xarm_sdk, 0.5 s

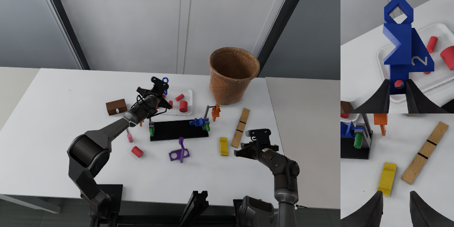R 225 -279 196, 65 14 -75, 20 -98 -1, 32. L 450 108 210, 78 -7 -62, -32 -89 -31, 21. Camera -141 24 937, 56 2 -83, 6 -100 2
right.set_servo_cartesian([225.5, -279.4, 195.6, -179.6, -41.5, 11.5])
right.set_gripper_position(269)
left.set_servo_cartesian([449.6, 108.1, 210.0, -153.6, -46.4, -39.7])
left.set_gripper_position(175)

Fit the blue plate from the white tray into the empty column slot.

right.set_gripper_position(272)
left.set_servo_cartesian([409.6, 83.6, 228.9, -136.7, -47.1, -75.0])
left.set_gripper_position(0)
